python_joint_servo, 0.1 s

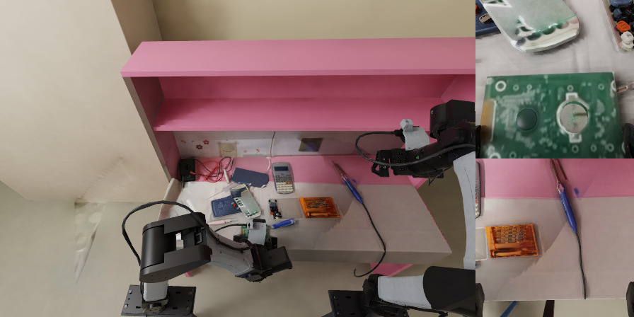R joints -13 78 97 -83 -7 -10, 279 -355 306, 46 1 -89, -2 -100 -2, 98. L joints -76 108 48 -13 -48 -67, 199 18 13, 77 -2 -64, -3 -100 -1, 97. Camera -118 50 801, 66 4 -75, 3 -100 -2
right.servo_j([-0.229, 1.355, 1.699, -1.451, -0.114, -0.182])
right.gripper.move(0.098)
left.servo_j([-1.330, 1.886, 0.836, -0.225, -0.835, -1.174])
left.gripper.move(0.097)

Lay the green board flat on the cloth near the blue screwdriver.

left.servo_j([-1.334, 1.869, 0.840, -0.238, -0.855, -1.180])
left.gripper.move(0.098)
